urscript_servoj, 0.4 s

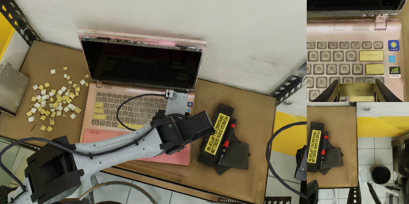R joints -12 78 99 -83 -5 -12, 280 -356 311, 47 -2 -88, 0 -100 2, 98. L joints -53 127 101 -47 -30 -57, 363 -32 70, 56 10 -82, 15 -99 -2, 39. Camera 123 -36 895, 31 8 -95, 25 -97 0
servoj([-0.2178, 1.3612, 1.7271, -1.4568, -0.0868, -0.2028]) # right
rq_move(1) # right
servoj([-0.9242, 2.2209, 1.7650, -0.8124, -0.5314, -0.9919]) # left
rq_move(155) # left

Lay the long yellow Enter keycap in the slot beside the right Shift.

rq_move(0) # right
servoj([-0.9382, 2.2499, 1.7911, -0.8043, -0.5694, -1.0157]) # left
rq_move(166) # left
